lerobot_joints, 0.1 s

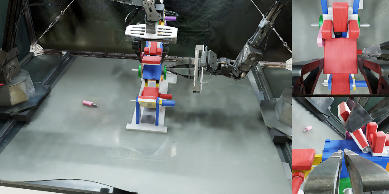R joints -19 11 63 -20 -74 -41, 70 -59 152, 0 100 -1, 70 1 71, 0. L joints -1 24 -20 18 87 -93, 56 -1 185, 28 0 -96, 0 -100 0, 57. Camera -745 -87 587, 82 11 -56, 13 -99 0
{"right_j1.pos": -19.3, "right_j2.pos": 10.6, "right_j3.pos": 62.7, "right_j4.pos": -20.4, "right_j5.pos": -73.6, "right_j6.pos": -41.0, "right_grip.pos": 0, "left_j1.pos": -0.8, "left_j2.pos": 23.9, "left_j3.pos": -20.0, "left_j4.pos": 18.3, "left_j5.pos": 86.7, "left_j6.pos": -93.1, "left_grip.pos": 86}

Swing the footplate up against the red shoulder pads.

{"right_j1.pos": -18.3, "right_j2.pos": 11.3, "right_j3.pos": 61.0, "right_j4.pos": -19.4, "right_j5.pos": -72.7, "right_j6.pos": -40.9, "right_grip.pos": 0, "left_j1.pos": -0.8, "left_j2.pos": 23.9, "left_j3.pos": -20.0, "left_j4.pos": 18.3, "left_j5.pos": 86.7, "left_j6.pos": -93.1, "left_grip.pos": 25}
